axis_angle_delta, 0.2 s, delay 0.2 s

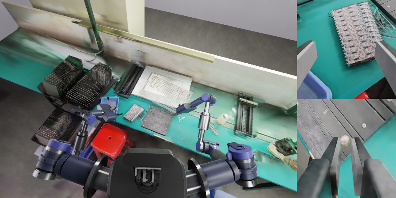R 488 -223 103, -5 59 -81, 34 -75 -57, 9. L 492 245 129, 46 -60 -65, -78 -62 1, 59. Camera -119 6 1272, 54 0 -84, 3 -100 2

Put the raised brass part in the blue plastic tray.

right position: 0.0 11.1 2.1; rotation: 0.96 -0.20 0.17 35.6; gripper: 0.3
left position: 0.2 -13.0 -1.2; rotation: -0.36 -0.62 -0.69 41.3; gripper: 3.8
